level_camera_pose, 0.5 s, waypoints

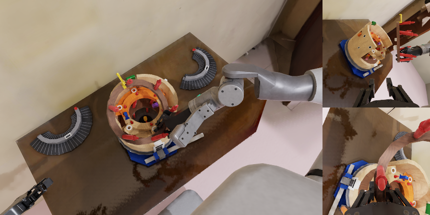R -5 650 274, -70 70 -15, -65 -54 53, 18. L -286 589 112, 53 31 79, 63 -76 -12, 25. Camera 901, 0 88 48, 100 0 0
R499662319430570485435446553018 L428647278553531579563424488025

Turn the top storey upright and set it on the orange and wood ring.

R475672301438572467422438512003 L429647278553531579563423487024
